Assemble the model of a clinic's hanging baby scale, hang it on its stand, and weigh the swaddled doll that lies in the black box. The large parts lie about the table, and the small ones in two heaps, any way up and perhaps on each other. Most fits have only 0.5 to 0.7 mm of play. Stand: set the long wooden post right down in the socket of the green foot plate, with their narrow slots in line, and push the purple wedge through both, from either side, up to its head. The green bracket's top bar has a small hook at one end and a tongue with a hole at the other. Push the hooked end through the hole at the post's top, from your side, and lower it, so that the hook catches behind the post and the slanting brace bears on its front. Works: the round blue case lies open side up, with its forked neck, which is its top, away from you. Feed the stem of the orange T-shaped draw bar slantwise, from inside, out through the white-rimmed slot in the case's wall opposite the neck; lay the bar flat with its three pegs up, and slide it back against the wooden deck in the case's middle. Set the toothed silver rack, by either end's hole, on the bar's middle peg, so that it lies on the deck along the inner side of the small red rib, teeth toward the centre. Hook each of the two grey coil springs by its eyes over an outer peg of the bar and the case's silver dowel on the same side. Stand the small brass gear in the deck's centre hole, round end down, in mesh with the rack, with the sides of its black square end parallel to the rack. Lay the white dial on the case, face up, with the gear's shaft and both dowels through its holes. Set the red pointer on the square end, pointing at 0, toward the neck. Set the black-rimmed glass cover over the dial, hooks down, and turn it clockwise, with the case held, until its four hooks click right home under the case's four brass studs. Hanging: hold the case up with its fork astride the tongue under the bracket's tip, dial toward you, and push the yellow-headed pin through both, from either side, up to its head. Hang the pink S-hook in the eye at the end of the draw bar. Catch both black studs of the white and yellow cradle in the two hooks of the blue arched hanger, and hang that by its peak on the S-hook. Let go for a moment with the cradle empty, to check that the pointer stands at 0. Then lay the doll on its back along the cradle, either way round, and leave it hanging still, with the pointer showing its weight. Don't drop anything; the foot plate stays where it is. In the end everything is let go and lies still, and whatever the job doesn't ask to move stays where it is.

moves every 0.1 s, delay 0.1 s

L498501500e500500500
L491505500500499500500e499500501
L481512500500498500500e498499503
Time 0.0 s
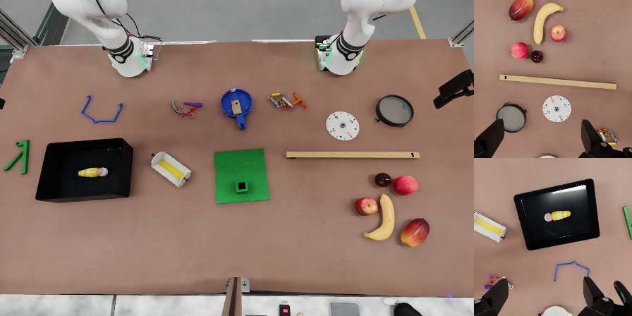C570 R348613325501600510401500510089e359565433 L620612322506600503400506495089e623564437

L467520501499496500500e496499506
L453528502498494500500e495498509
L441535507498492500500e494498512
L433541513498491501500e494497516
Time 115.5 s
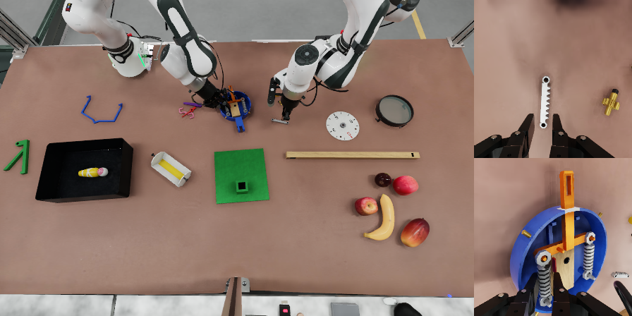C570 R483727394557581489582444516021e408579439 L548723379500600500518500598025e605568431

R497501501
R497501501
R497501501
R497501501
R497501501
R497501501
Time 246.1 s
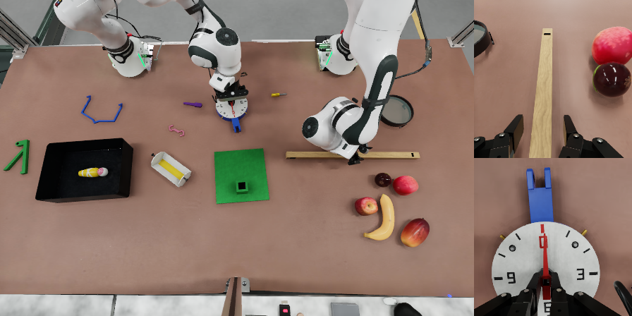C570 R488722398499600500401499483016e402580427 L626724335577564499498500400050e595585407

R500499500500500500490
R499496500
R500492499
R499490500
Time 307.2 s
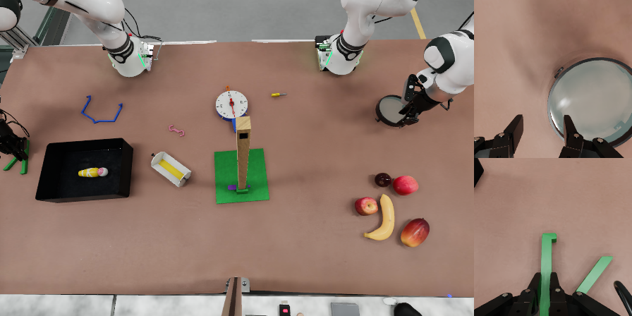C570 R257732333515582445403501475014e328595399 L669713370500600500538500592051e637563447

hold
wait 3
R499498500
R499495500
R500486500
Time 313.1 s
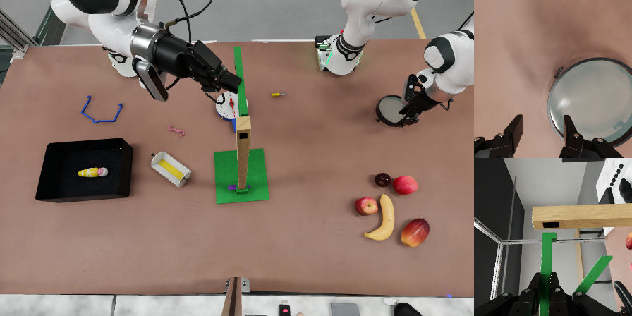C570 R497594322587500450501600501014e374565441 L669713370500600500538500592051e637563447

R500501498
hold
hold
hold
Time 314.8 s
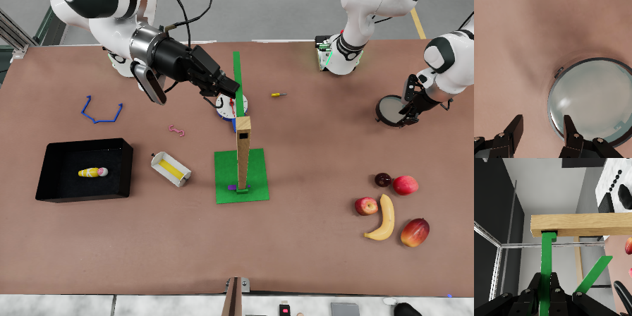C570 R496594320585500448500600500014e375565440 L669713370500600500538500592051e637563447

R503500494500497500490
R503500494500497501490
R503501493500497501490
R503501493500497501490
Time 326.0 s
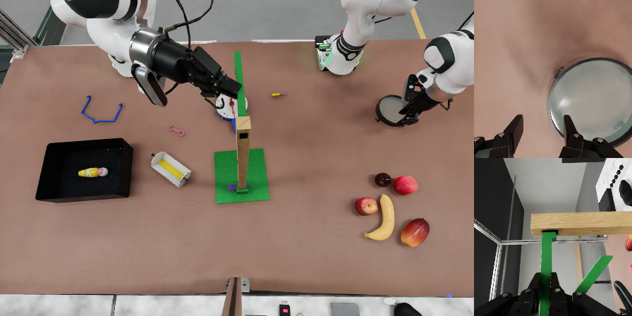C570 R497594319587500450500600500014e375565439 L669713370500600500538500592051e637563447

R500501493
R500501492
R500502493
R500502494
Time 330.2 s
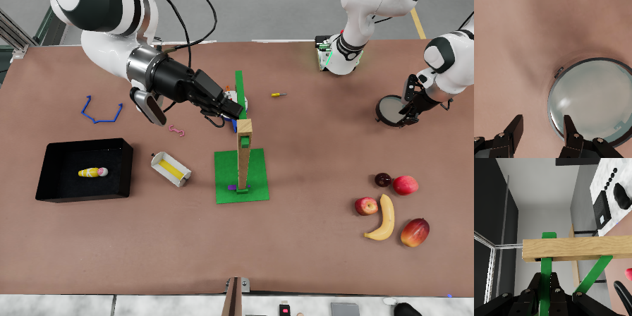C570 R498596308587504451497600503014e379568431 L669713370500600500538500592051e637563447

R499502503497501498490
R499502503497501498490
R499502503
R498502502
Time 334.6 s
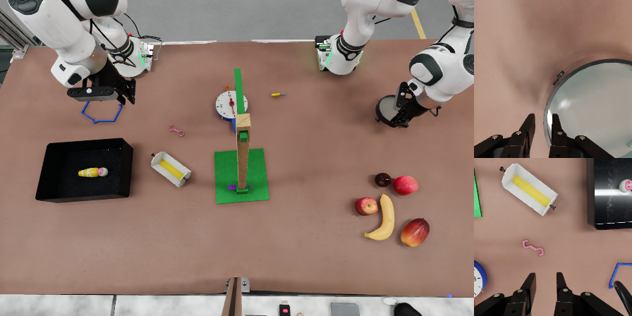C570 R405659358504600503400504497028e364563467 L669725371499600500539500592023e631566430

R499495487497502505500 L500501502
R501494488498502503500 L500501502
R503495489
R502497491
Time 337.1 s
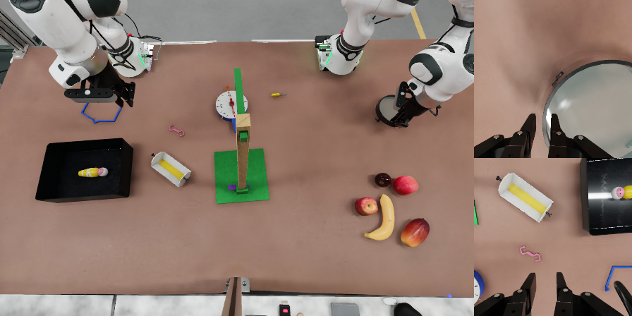C570 R405658354500600500400500499028e365563465 L669725371499600500539500592013e632566431

hold
hold
hold
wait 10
R502501500500496500517
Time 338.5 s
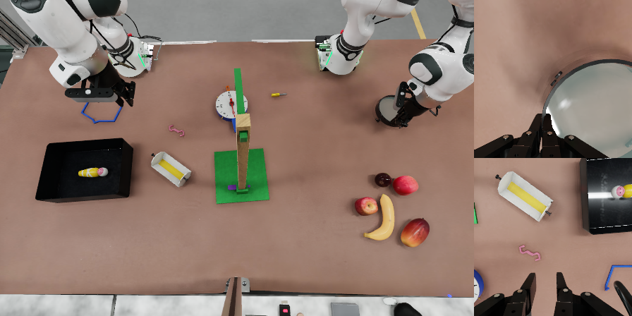C570 R405658355500600501400500499028e365563465 L669725371499600500538500592005e632566431

R504502500501493500517
R509505500502485500517
R512507501503478500500
R519512501505468500500
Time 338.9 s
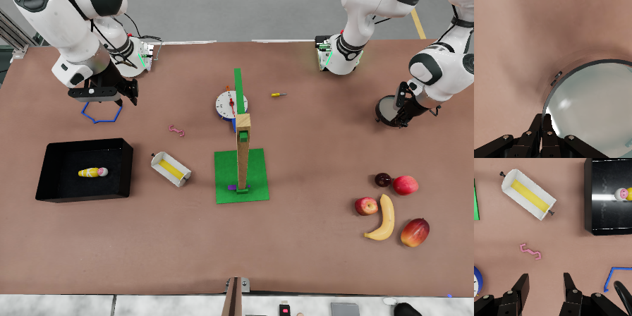C570 R406658356500600501400500492045e365563465 L669725371499600500538500592005e632566431

R525516501507461500500
R531520499509456499500
R536522497510454499500
R540522495510454498500
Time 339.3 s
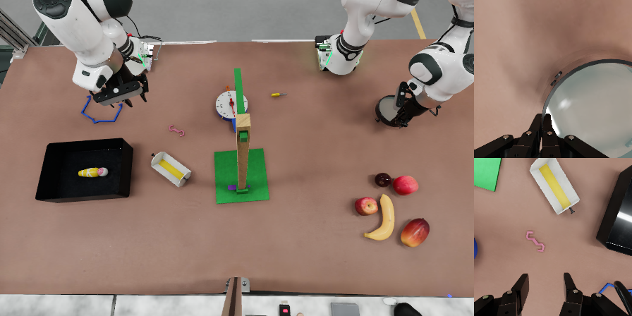C570 R413662359500600505410502457045e365563461 L669725371499600500538500592005e632566431

R543523494510453498500
R546524494510453497500
R548525495510453497500
R550526495510453496500
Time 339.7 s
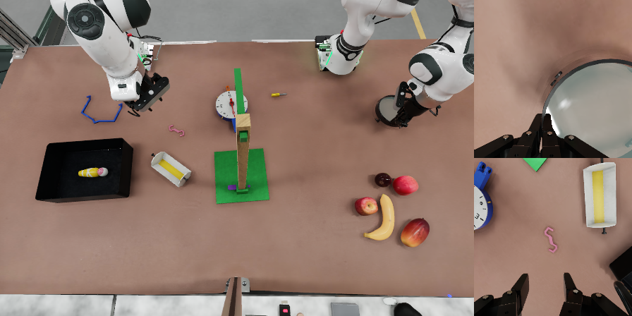C570 R425668361499599512439509422045e368563451 L669725371499600500538500592005e632566431

R551527496510453496500
R553529496510453494500
R554530496511453494500
R555531496511454492500
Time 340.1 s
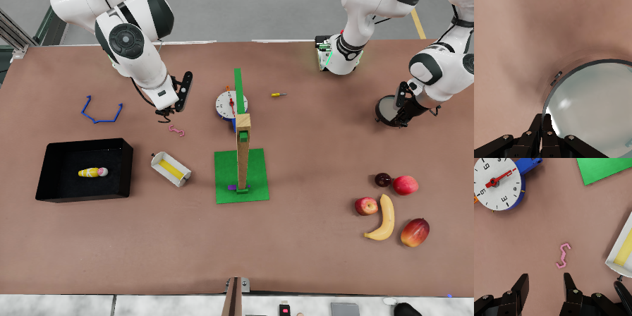C570 R440675363497598520481519404045e374565439 L668725371499600500538500592005e632566431

R555532495511454492500
R555533495511454490500
R555534495511454490500
R555535496512455488500
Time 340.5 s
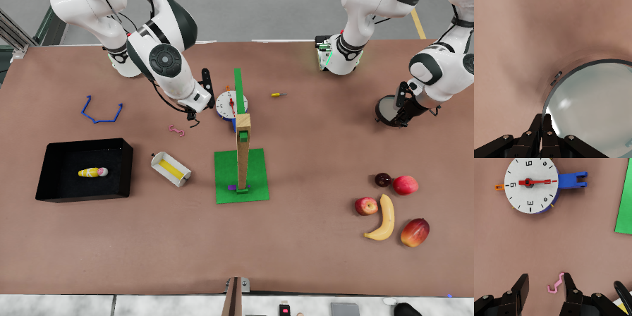C570 R455684365496596527527527407045e381571426 L668725371499600500538500592005e632566431

R555536496512455488500
R554537496512455487500e535547449
R553539495512456486500e535551451
R551540495512456485500
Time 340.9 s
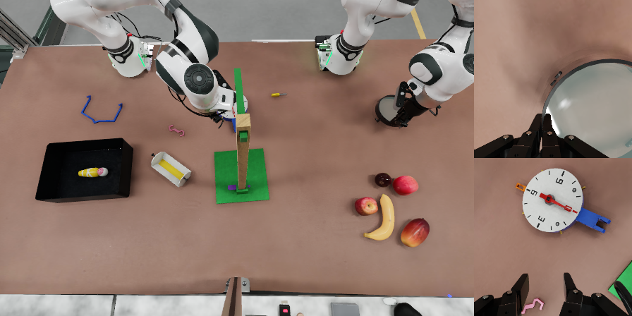C570 R470693367494594534567529432045e389580414 L668725371499600500538500592005e632566431

R548541495512457484500
R545543495513457483500
R543544495513458482500
R538545495513460482500
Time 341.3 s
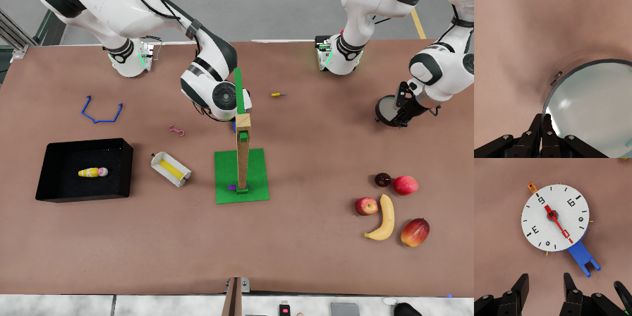C570 R482703369492591540593521470045e397592405 L668725371499600500539500592005e632566431

R535546495513462482500
R528542496511469485500
R523539496510475487500
R515530496507483491500
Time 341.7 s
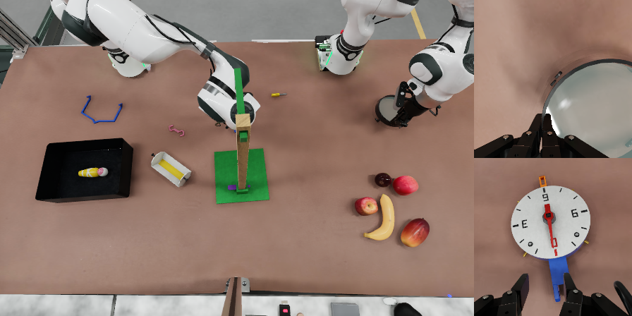C570 R491715371490588546599507507045e404606398 L668725371499600500539500592005e632566431

R510522496505489494500
R505513495503494496500
R503507494503496498500
R501504494502497498500
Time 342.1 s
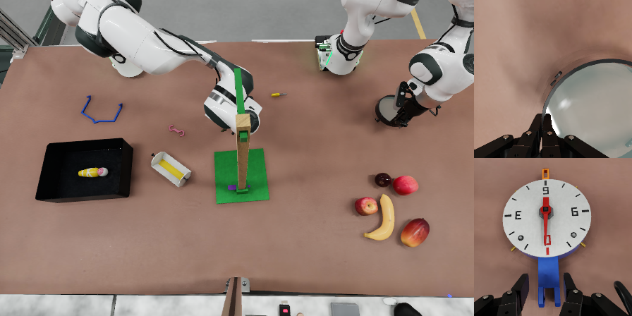C570 R494720371490587548598502518045e406613396 L668725371499600500539500592005e632566431

R501504494502498498500
R501506495502498498500
R500507495502498499500
R500506495
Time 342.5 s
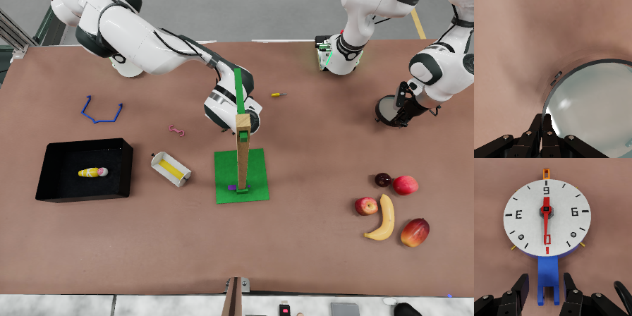C570 R494720371490587548598501519045e406614396 L668725371499600500539500592005e632566431

R501505496
R501503498
hold
hold
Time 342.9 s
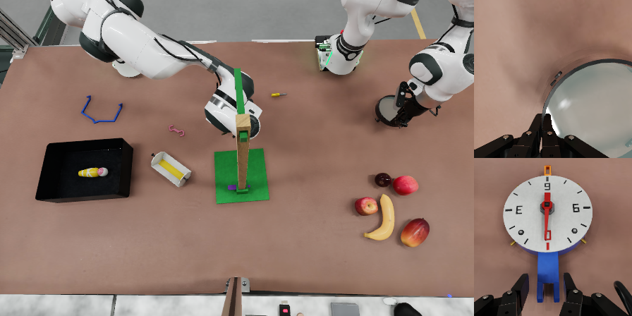C570 R494722369490586549598500520045e407617394 L668725371499600500539500592005e632566431

R500497501
R499497501
R499498501
R498499501
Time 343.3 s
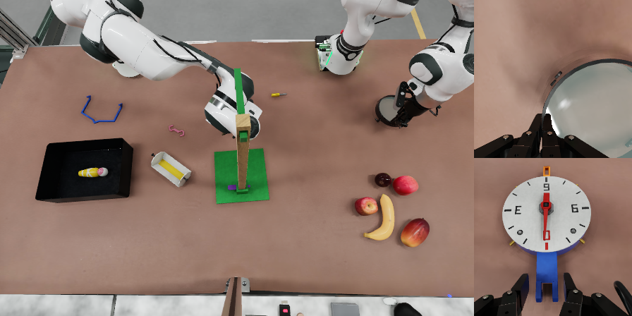C570 R495722370491586550598499520045e407617394 L668725371499600500539500592005e632566431

R498499501
R498499501
R498499501
R498499501
R498499501
R498500501
R498500501
R498501501
R498501500
hold
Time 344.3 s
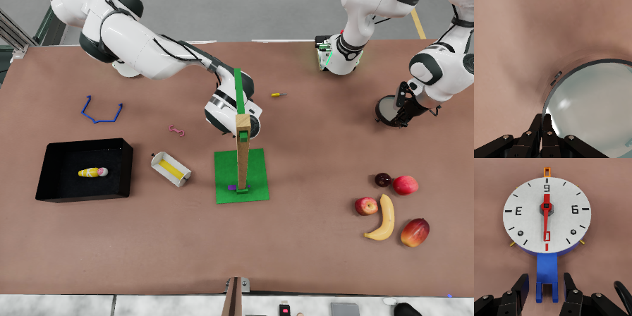C570 R494721370490586550598500520045e407617394 L668725371499600500539500592005e632566431

hold
hold
hold
hold
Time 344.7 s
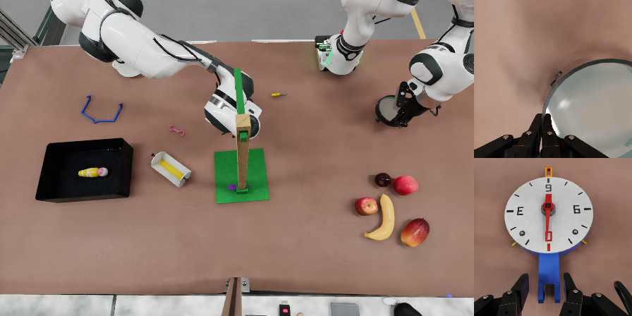C570 R494721370490586550598500520045e406616394 L669725371499600500539500592005e632566431

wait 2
R501503502 L500497500
R501506504 L500494500
R501513508 L499485499
R500518512499500499500 L497475498500497500496
R500519512 L488459493499490500496
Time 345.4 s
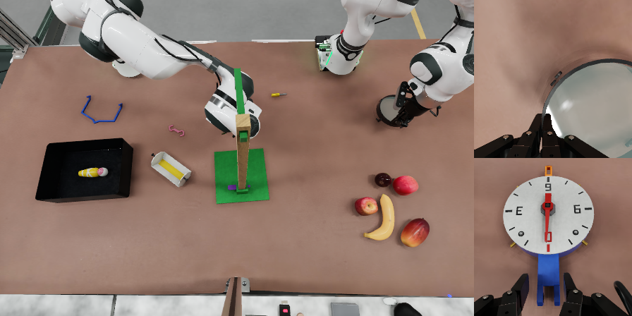C570 R494723371490586549598500520045e407616394 L669724371501600501541498591005e632566432

R499517511 L480445488498484501496
R498511507 L464436480497475502496
R499507504 L452432474497469502496
R500503501 L437437470497466500496
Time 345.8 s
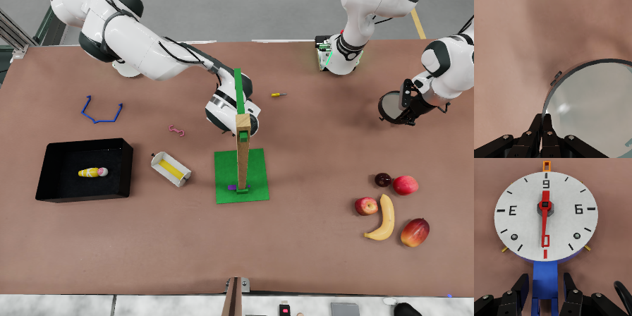C570 R494728374490586549598500521045e407616394 L665711367502600502526498597005e635563445

L428445468499464499496
L420459471500465498496
L413469474501467498496
L406479480501469499496
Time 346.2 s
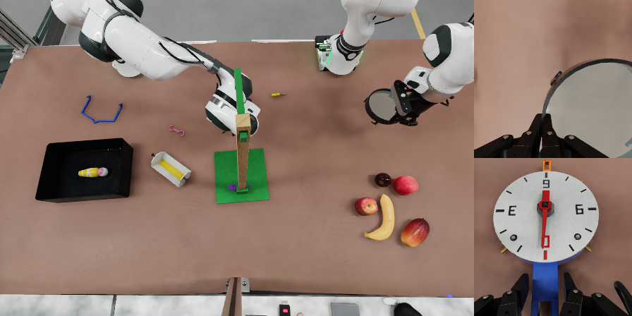C570 R494729375490587549598500521045e407616394 L645695357503600500491500600005e635562457

L400484486501470500496
L398488495501471500496
L399491501501472500496
L399495510501473500496
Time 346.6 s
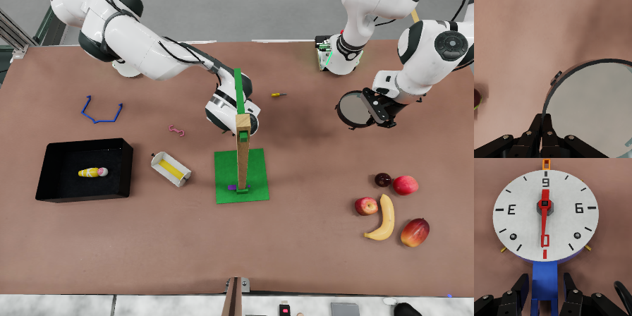C570 R494729374490587549598500521045e407616394 L617689352505600499463503593005e631562456

L400497516502474500496
L402500525502474500496
L403502531502474500496
L406504540502473500496
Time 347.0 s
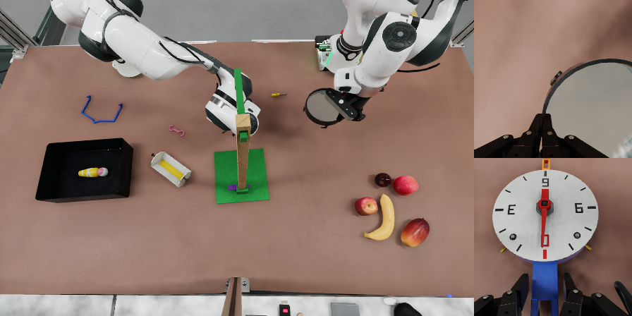C570 R494729374490587548598500520045e407616394 L589686357506600499442505581005e627562455

L409505547502473500496
L415507555502471500496
L419508562502470500496
L424511567501467499496
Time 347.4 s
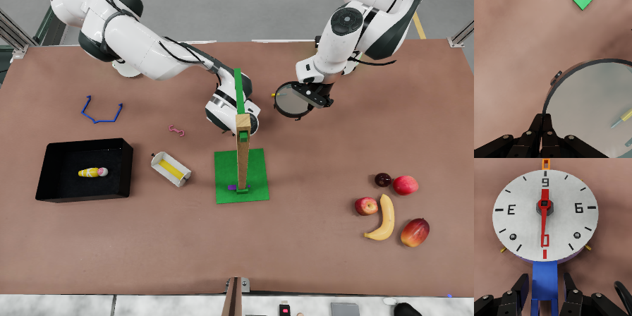C570 R494729374490587548598500520045e407616394 L563687370507600499423506563005e623562455

L427513570501464499496
L426518567501461499496
L423521562501459499496
L416527549501457499496
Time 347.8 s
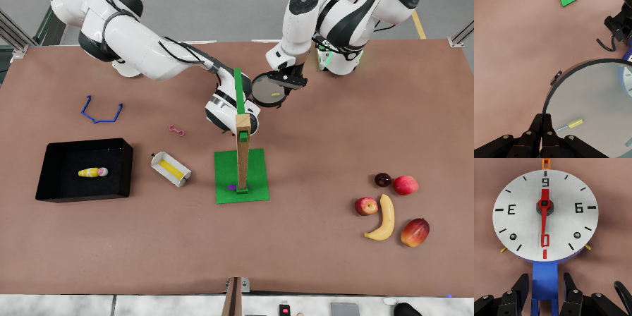C570 R494729374490587548598500520045e406616394 L543689389509600499406509533005e618562455

L409533539500456499496
L411541528501458498496
L417547520500461497496
L433547511500468497496
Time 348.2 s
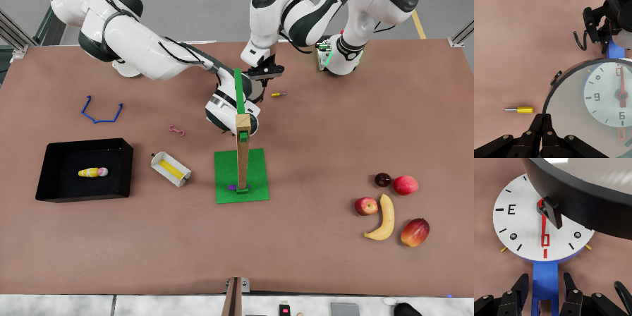C570 R494729374490587548598500520045e406616394 L521695402510599501401510491005e607565446

L447545507500474498496
L465535504499483498496
L479524502499490499496
L488513501498495499496
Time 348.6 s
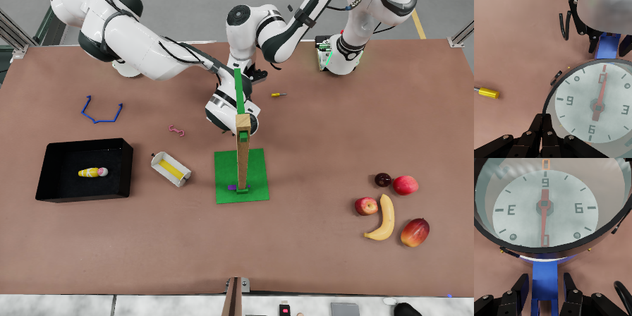C570 R494729374490587549598500520045e406616394 L507707404512599505406513468005e593571435

L493506501498497500496
L495503501498498500496
L495503502498498500496
L496504502498498499496
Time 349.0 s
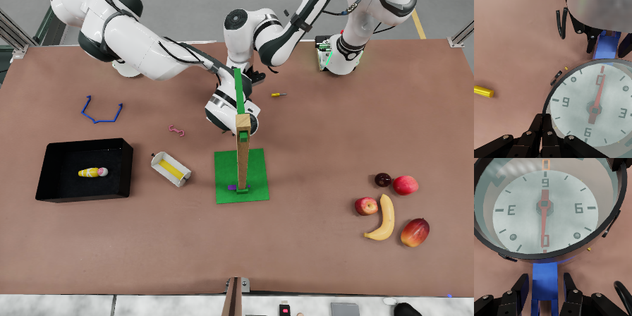C570 R494729374490587549598500520045e406616394 L506708404512599506407513466005e591572433

L496504503498498499496
L496504503
L497504502
L497504500
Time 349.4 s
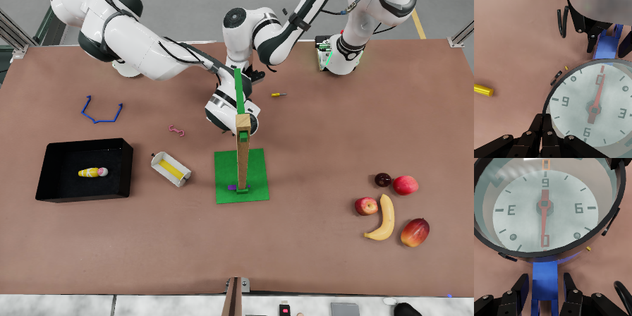C570 R494729374490587549598500520045e406616394 L506709404512599504407513464005e590572434

L498503499
L499502498
hold
hold
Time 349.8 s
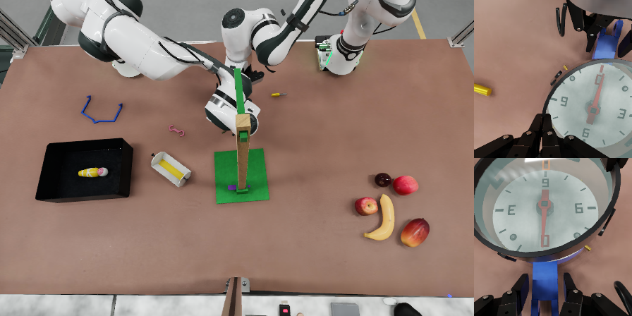C570 R494729374490587549598500520045e406616394 L505710404512599504408513464005e590573434

hold
hold
hold
R500500500500500500460
R500500500500500500460
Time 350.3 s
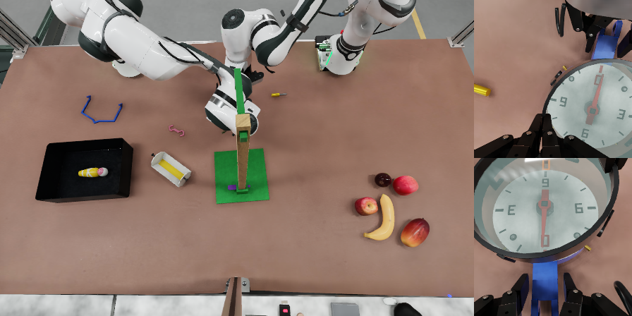C570 R494729374490587549598500520045e406616394 L505710404512599504408513464005e589573434

R500500500500500500460
R500500500500500500469
R500500500500500500469
R500500500500500500469
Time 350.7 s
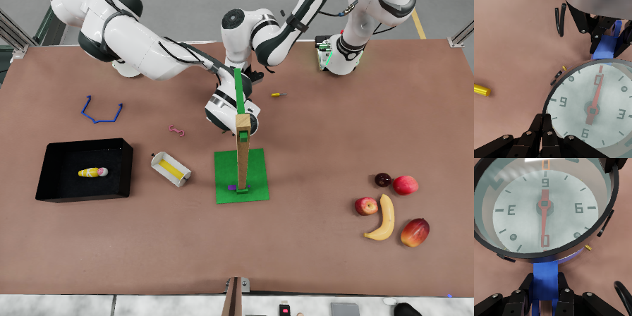C570 R494729374490587549598500520031e406616394 L505710404512599504408513464005e589573434

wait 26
L500502501
L499503501500500501496
L498506502
L497508502
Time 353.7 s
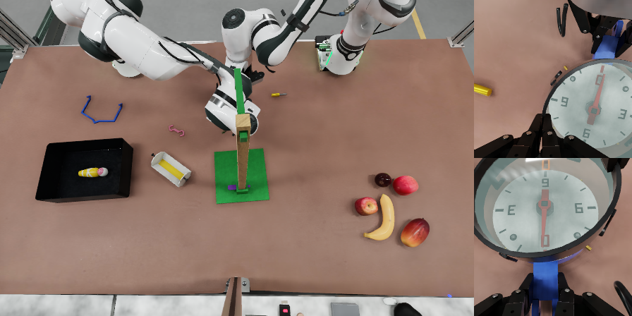C570 R494729374490587549598500520031e406616394 L505710404513599504408513464005e590573434

L496508502499500502496
L494511501
L494513501
L493511501
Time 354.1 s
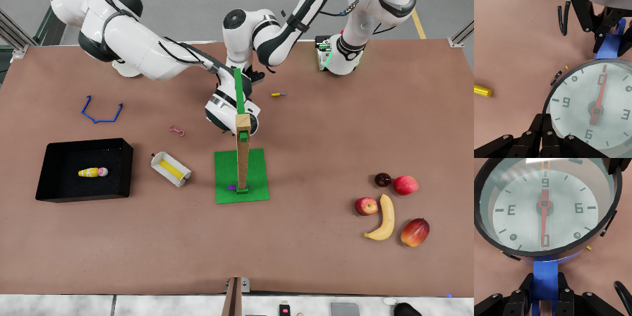C570 R494729374490587549598500520031e406616394 L506711405512599504407513465005e590573434

L493513501
L492514500
L492514500
L492514500
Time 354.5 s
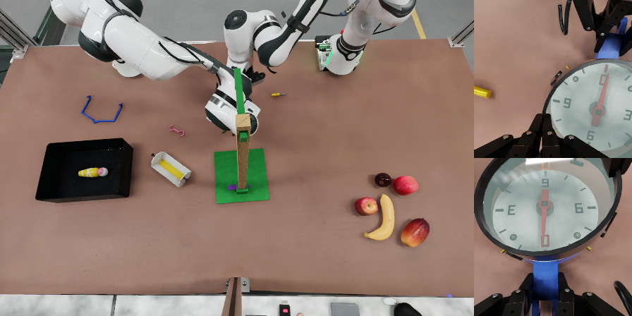C570 R494729374490587549598500520031e406616394 L506712405512599503407512465005e590573434

L493513501
L494512501
L495512501
L496511502
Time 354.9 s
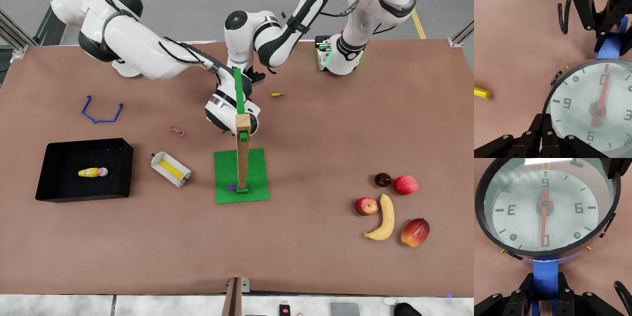C570 R494729374490587549598500520031e406616394 L506712405512599503407512465005e590573434

L496511502
L497511502
L497513502499498503496
L497514502499498504496
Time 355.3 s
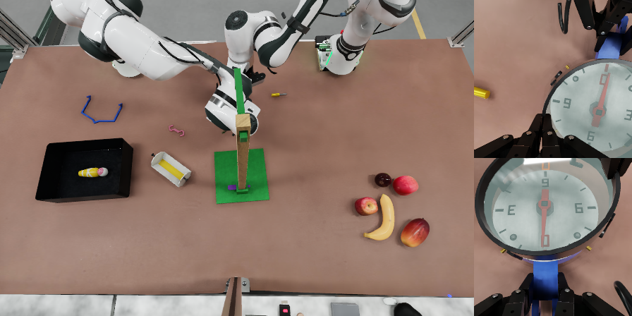C570 R494729374490587549598500520031e406616394 L506713405511599503407512465005e590573434

L498515502498498505496
L500515501498498506496
L501514501497498506496
L502513500497497507496
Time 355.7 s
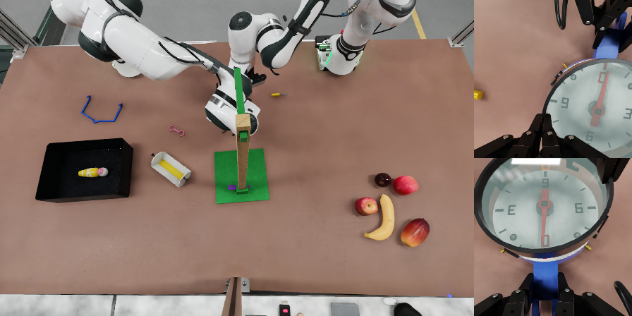C570 R494729374490587549598500520031e406616394 L506715406507600501406507466005e590573434

L503513501497497506496
L503512501497497505496
L502512500498497504496
L501515500499497502496
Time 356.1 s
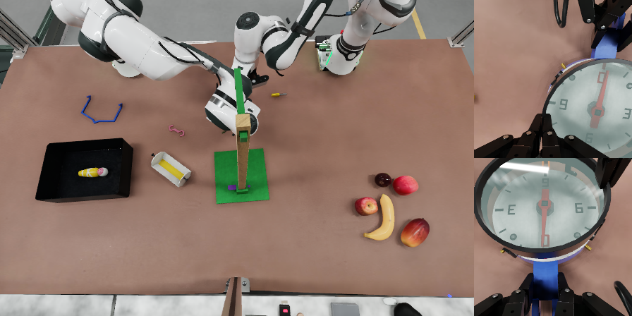C570 R494729374490587549598500520031e406616394 L506717406501600499406501466005e591572434

L501516499500497501496
L500517499500497501496
L500516499500497501496
L497514499500497501496
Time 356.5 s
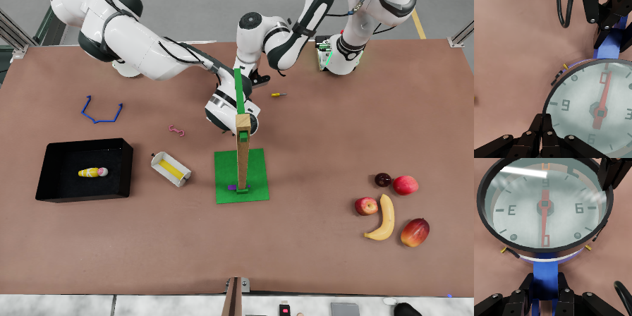C570 R494729374490587549598500520031e406616394 L507718406500600498406499466005e591572434

L497513499500497500496
L497512499500497500496
L497512499501497500496
L497512499501497500496
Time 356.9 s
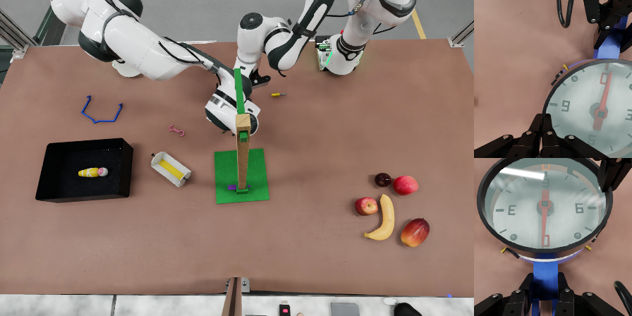C570 R494729374490587549598500520031e406616394 L507719406499600498406499466005e591572434

L497510499
L497506499
L497501499
L500500500
